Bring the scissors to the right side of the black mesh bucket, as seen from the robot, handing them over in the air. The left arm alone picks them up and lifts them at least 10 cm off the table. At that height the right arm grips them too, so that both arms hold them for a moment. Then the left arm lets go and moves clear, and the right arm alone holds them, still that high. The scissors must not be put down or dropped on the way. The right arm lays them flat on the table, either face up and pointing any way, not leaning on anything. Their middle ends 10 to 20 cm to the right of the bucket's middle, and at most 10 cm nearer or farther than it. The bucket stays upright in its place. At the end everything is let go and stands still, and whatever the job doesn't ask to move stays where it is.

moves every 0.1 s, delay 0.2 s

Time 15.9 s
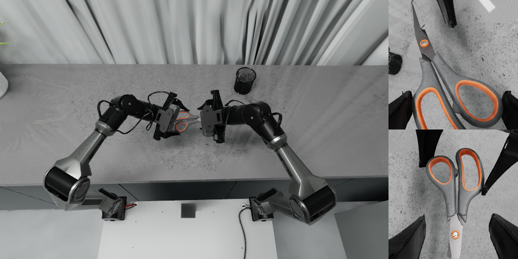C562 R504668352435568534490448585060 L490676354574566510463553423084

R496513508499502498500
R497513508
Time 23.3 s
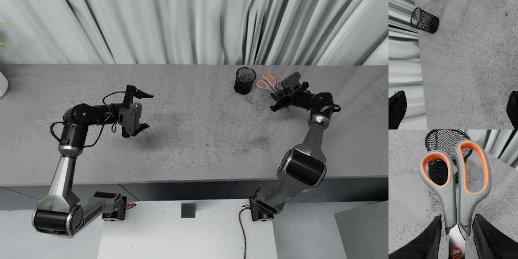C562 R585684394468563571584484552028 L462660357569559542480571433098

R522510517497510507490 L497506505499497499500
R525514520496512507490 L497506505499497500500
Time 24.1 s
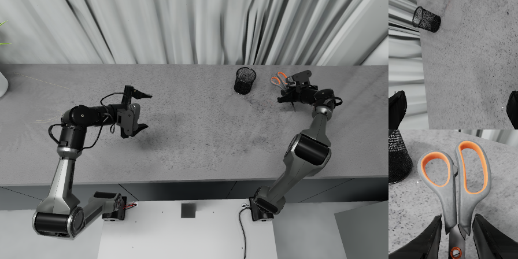C562 R599699407480569570595497530028 L461660356569558543481572433098

R490516517496506502490 L498506507
R492515517496506501490 L498505507
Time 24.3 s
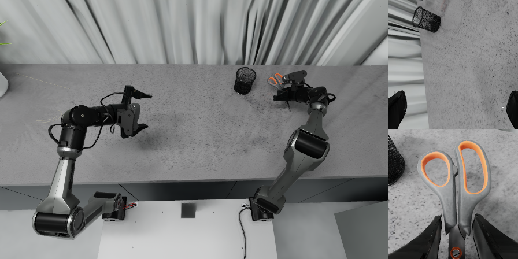C562 R598704410481571568597501526028 L461660356569558543481572433098

R493512515496505501490 L498504505
R494506512498503500490 L499502503
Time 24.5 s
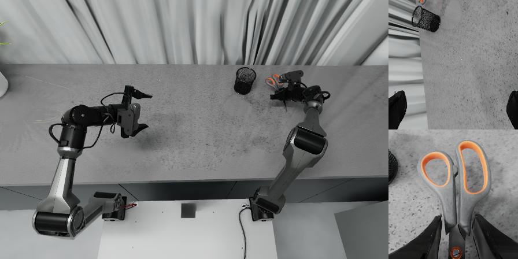C562 R597709413484574566598503521028 L461661357569558543482571432098

R496501507
R498498503
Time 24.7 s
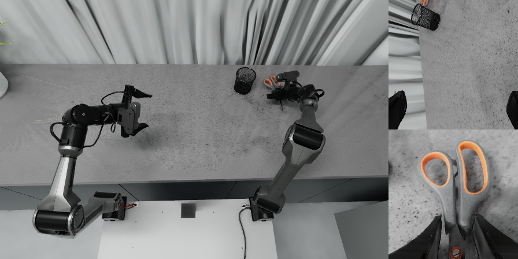C562 R595713415484576563598505518028 L461661358569559543482571432098

R499497500
R498497499
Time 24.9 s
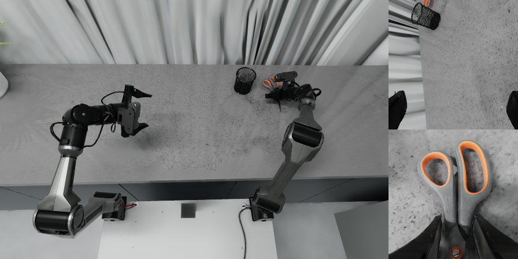C562 R595715416485576563598505517028 L461661358569559543483571432098

R497498498
R497498498
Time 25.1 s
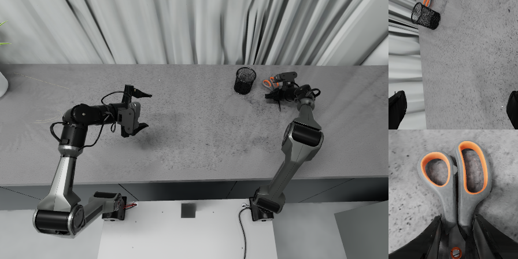C562 R596716416486576564599504517028 L461661358568559543483571432098

R496498498
R496498497
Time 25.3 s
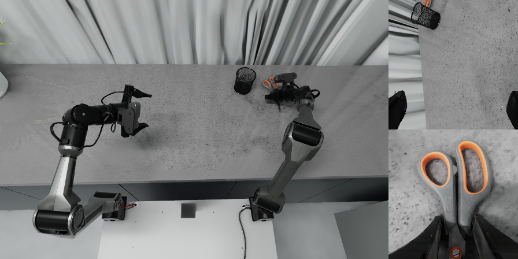C562 R596717416486575564599504516028 L461661358568559543482571432098

R496498496
R495498496
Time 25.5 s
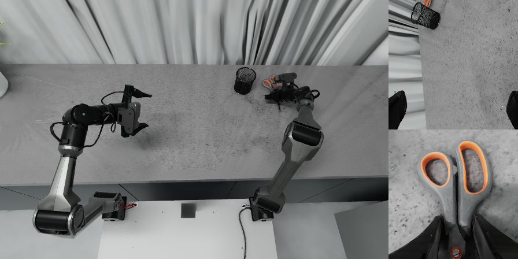C562 R596717417487575565599503516028 L461661358568559543482571432098

R495498495
R495498495
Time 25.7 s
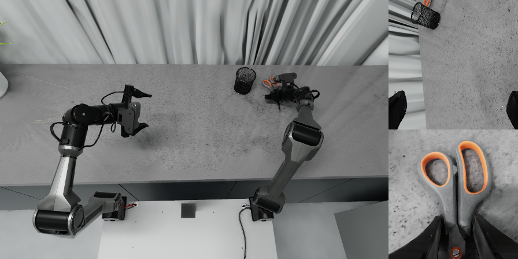C562 R596717417487574566599503516028 L461661358568559543482571432098

R495498495
R495498495
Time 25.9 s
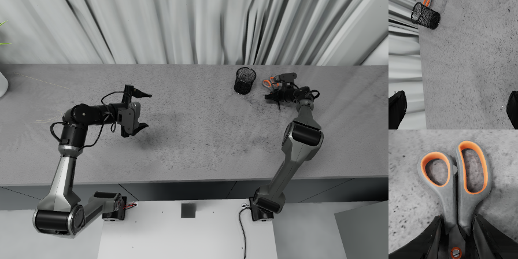C562 R596717417487574566599503516028 L461661358568559543482571432098

R495498495
R496498496
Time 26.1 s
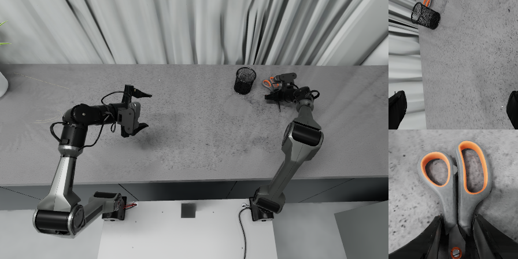C562 R596717417487574566598502517028 L461661358568559543482571432098

R497498498
R498498499
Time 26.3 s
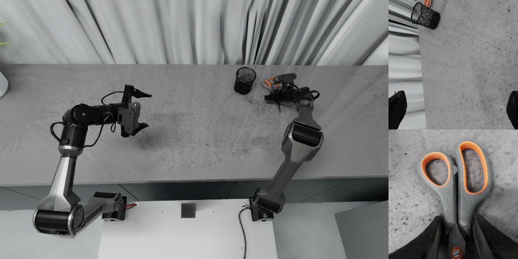C562 R596717416487575565598502518028 L461661358568559543482571432098

R499498500
hold
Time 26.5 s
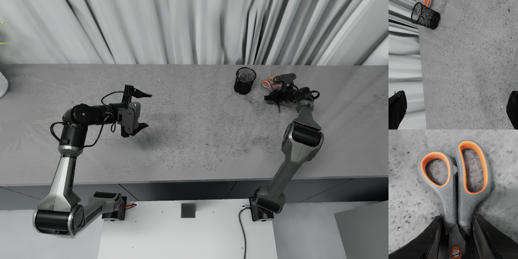C562 R595717416486575565598503518028 L461661358568559543482571432098

hold
hold
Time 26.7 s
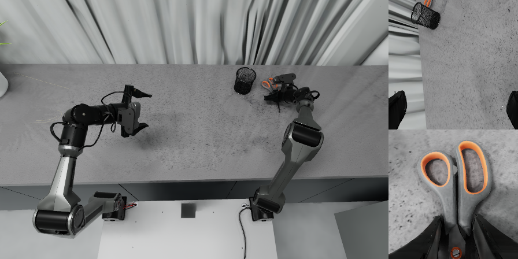C562 R595717416485575565598503519028 L461661358568559543482571432098

hold
hold
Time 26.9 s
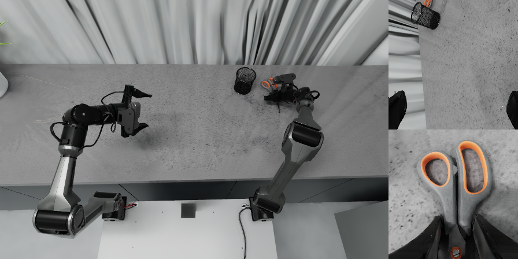C562 R595717416485575565598503519028 L461661358568559543482571432098

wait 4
R501502501
R501505501
R501506501
R501509501
R501511501
R501512500
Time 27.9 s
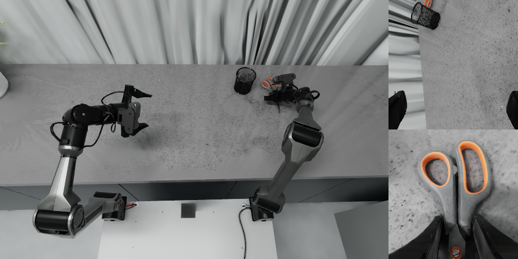C562 R595717416485575565598503520028 L461661358568559543482571432098

R501515500
R501518499
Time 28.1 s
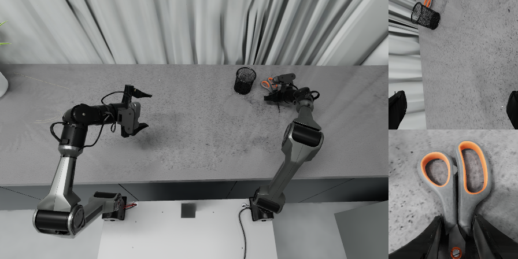C562 R595717416485574566598503520028 L461661358568559543482571432098

R500500500500500500490
R500500500
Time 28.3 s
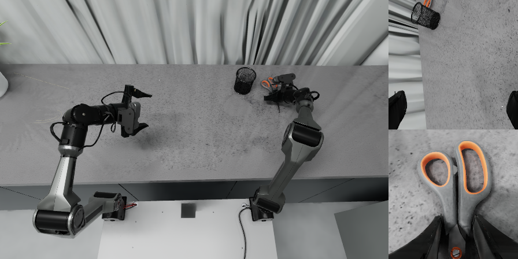C562 R595717416485573566598502520028 L461661358568559543482571432098

hold
hold
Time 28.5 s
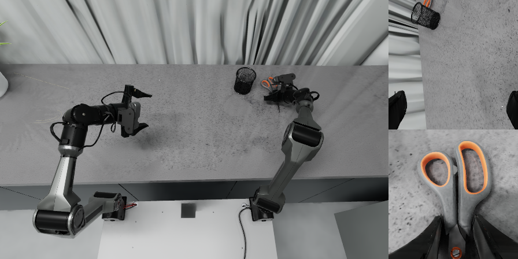C562 R595717416485573566598502520028 L461661358568559543482571432098

hold
hold
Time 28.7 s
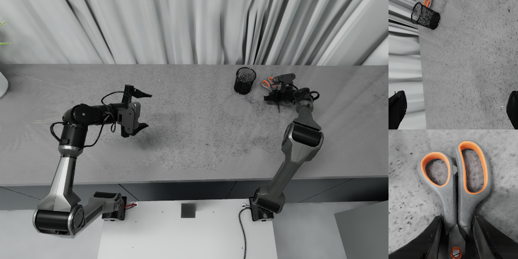C562 R595717416485574566598502519028 L461661358568559543482571432098

R500501500500500500532
R500500500500500500532
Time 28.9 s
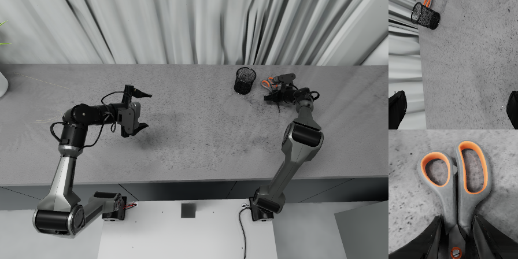C562 R595717416485574566598502519028 L461661358568559543482571432098

R500500500500500500527
R500500500500500500507
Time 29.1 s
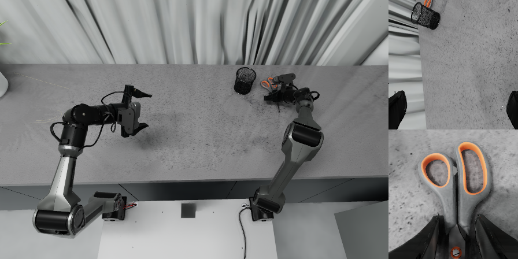C562 R595717416485574566598502520052 L461661358568559543482571432098

R502482495
R504463490
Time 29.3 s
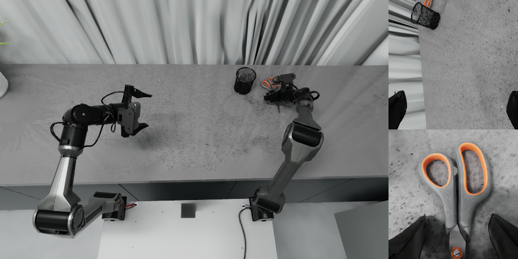C562 R595717416485574566598502520059 L461661358568559543482571432098

R506448484
R508440481
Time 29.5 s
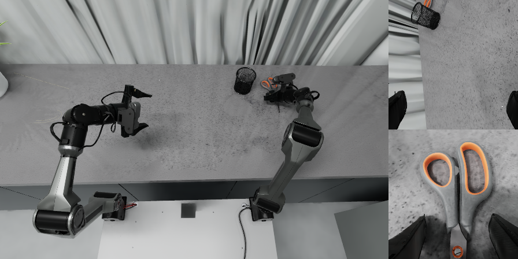C562 R594714415484574565598503521059 L461661358568559543482571432098

R508441478
R508444477
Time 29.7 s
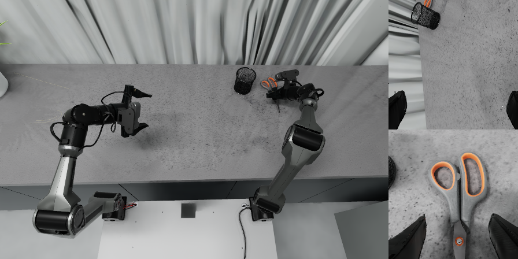C562 R595704413484574565598503521059 L461661358568559543482571432098

R506463484
R505482492
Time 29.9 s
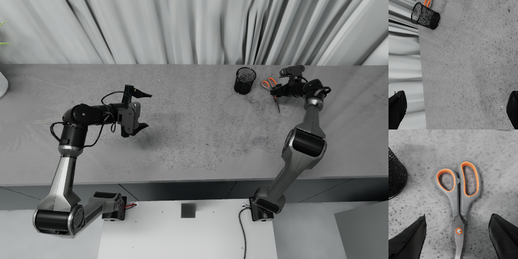C562 R596694409484574565598503521059 L461661358568559543482571432098

R504496498
R504500501
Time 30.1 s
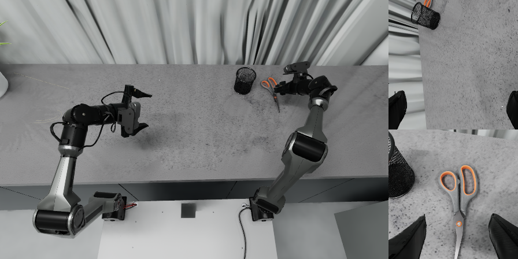C562 R596690407484574565598502521059 L461661358568559543482571432098

R504500502
R505499502
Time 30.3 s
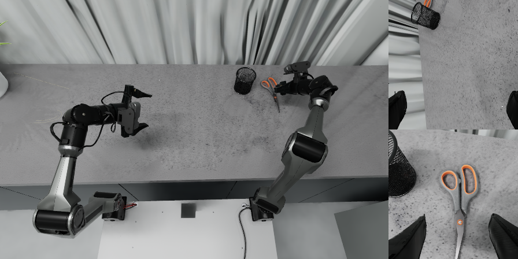C562 R596690407484574565598503521059 L461661358568559543482571432098

R504500502
R503500502
